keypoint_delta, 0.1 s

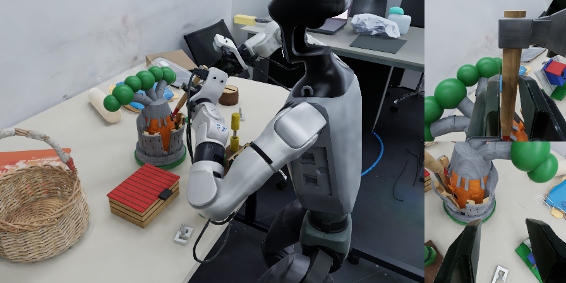R -7 397 921, -84 54 -6, -18 -17 97, 38. L -42 373 827, -23 -6 97, 81 54 22, 14. Camera 609, 0 55 84, 100 -1 0

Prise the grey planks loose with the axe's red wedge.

R500500500501501496499499504 L498494488501487498529494506
